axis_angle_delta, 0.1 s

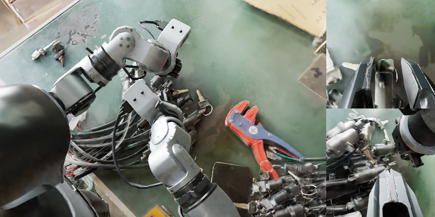R 313 61 76, 54 64 -55, 81 -19 56, 0. L 407 121 24, 50 12 -86, 21 -98 -2, 30. Camera 49 -199 758, 32 31 -90, 70 -72 0

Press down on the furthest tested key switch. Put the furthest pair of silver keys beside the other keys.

right position: 1.1 1.1 -0.5; rotation: -0.74 -0.58 0.33 5.8
left position: -0.2 0.0 -0.4; rotation: -0.25 0.96 -0.12 4.1; gripper: 2.9
